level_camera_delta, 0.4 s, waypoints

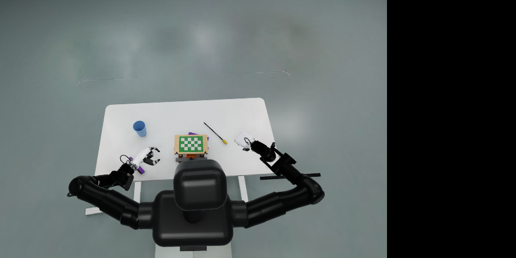R 276 1141 481, -14 98 -10, -59 0 81, 29, tips -45 122 184, -47 172 203, -49 123 148, -68 130 138, -88 137 128. L -209 1178 442, 95 31 10, -11 1 99, 45, tips 36 106 189, 38 185 200, 43 125 148, 65 130 140, 85 134 133. Camera 1309, 0 88 47, 100 0 0

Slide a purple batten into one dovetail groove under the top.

R500500500500500500506t500501500i500500500 L471516503518516525506t500500500
